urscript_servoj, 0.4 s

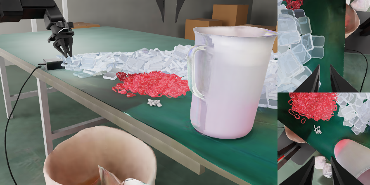R joints -104 42 109 -111 -103 -25 66, 424 -151 272, 12 12 -99, 66 -75 -1, 31. L joints 28 -57 -22 71 14 -88 -12, 366 390 87, 6 -55 -83, -100 -10 0, 19. Camera -161 -726 337, 60 73 -33, 77 -63 1
servoj([-1.8097, 0.7253, 1.9103, -1.9376, -1.7911, -0.4293, 1.1477]) # right
rq_move(175) # right
servoj([0.4854, -0.9875, -0.3904, 1.2316, 0.2518, -1.5428, -0.2019]) # left
rq_move(205) # left

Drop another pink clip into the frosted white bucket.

servoj([-1.6827, 0.5582, 1.9023, -1.9540, -1.8654, -0.7228, 1.0454]) # right
rq_move(172) # right
rq_move(206) # left
